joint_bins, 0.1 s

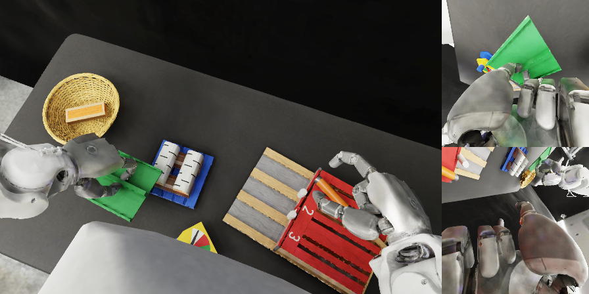R joints 132 -57 -68 120 -50 -41 -2, 417 -127 240, 17 72 -67, -98 22 -1, 50, tips -49 -67 197, -47 -128 196, -21 -78 98, -2 -81 93, 17 -87 81. L joints 125 -65 -75 116 -96 -17 -17, 322 253 100, -7 -13 -99, 99 -11 -6, 7, tips -39 91 189, -39 105 188, -19 78 100, 0 81 94, 19 84 83. Camera 197 -11 842, 34 12 -93, 34 -94 0

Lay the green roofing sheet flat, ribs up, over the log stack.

128 128 128 128 128 128 128 143 128 128 128 128 128 128 128 128 128 128 128 128 128 128 128 129 148 124 126 144 117 126 0 128 128 128 128 128 128 128 128 128 128 128 128 128 128 128
